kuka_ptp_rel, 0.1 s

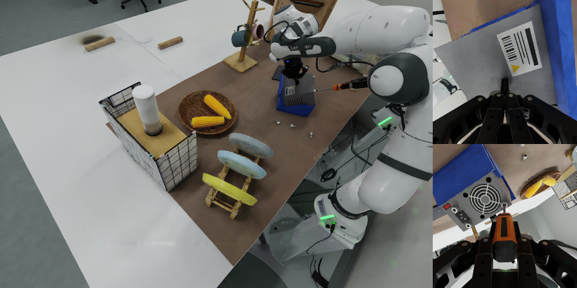R joints -7 -35 72 -135 160 193 95, 297 44 211, 73 43 -53, -20 88 44, 25. L joints -12 21 -14 -97 -21 96 -118, 482 74 131, -46 -27 -85, 86 11 -50, 0. Camera 254 958 743, 34 -44 -83, -72 -69 8

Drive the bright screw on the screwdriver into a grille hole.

R: PTP_REL {A1 1.72, A2 0.13, A3 -1.42, A4 -0.45, A5 -0.12, A6 0.42, A7 -0.29}
R: GRIP(0.3)
L: GRIP(0.0)
